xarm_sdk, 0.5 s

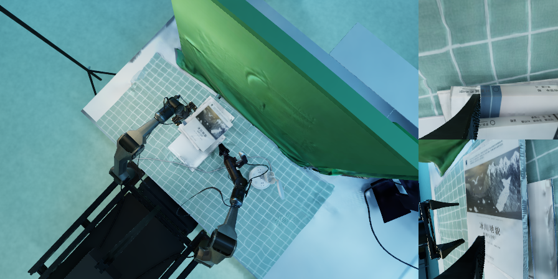R 465 -20 96, 35 74 -58, -11 -58 -81, 99. L 474 274 56, 10 -10 -99, 99 -11 11, 100. Camera 385 22 1096, 7 6 -100, 67 -74 0
right.set_servo_cartesian([465.2, -19.7, 96.0, -125.4, -6.9, -20.3])
right.set_gripper_position(846)
left.set_servo_cartesian([474.1, 274.3, 56.4, 173.6, 5.0, 83.1])
left.set_gripper_position(850)

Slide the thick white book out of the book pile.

right.set_servo_cartesian([464.4, -19.2, 96.1, -125.4, -6.9, -20.0])
right.set_gripper_position(847)
left.set_servo_cartesian([477.7, 287.3, 34.8, 175.8, 4.8, 82.3])
